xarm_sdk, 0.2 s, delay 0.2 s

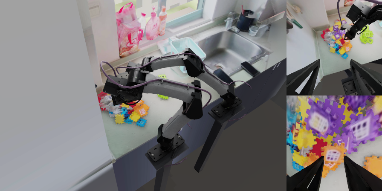R 375 166 35, 2 32 -95, 69 -69 -22, 47. L 219 328 297, 58 -18 -79, -30 -95 0, 72. Camera -376 655 1093, 52 -38 -76, -58 -81 1
right.set_servo_cartesian([375.0, 165.7, 35.1, -166.8, -13.7, 41.5])
right.set_gripper_position(446)
left.set_servo_cartesian([218.9, 327.6, 297.2, -179.8, -37.6, -17.8])
left.set_gripper_position(678)

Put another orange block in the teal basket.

right.set_servo_cartesian([385.7, 114.8, 123.1, -168.7, -15.1, 37.3])
right.set_gripper_position(28)
left.set_servo_cartesian([218.7, 327.6, 296.9, -179.9, -37.5, -17.7])
left.set_gripper_position(680)
